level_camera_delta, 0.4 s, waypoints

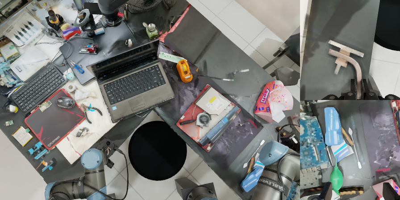R 541 967 6, 0 100 0, -56 0 83, 76. L -225 1235 -20, 0 100 0, 83 0 -56, 10. Camera 1241, 0 98 22, 100 0 0

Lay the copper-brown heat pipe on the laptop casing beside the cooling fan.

R500500500500500500499 L500482500500500500490
